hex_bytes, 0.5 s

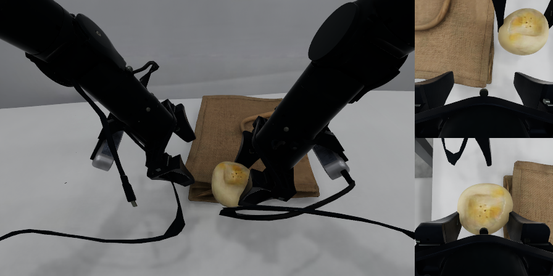R 45 266 212, -46 89 -1, 1 1 100, 62. L -52 261 270, 46 89 8, 3 8 -100, 95. Camera 393, -3 63 77, 100 5 0

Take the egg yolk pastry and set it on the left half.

8008008008008008007258859637FE79F7FF7C4007
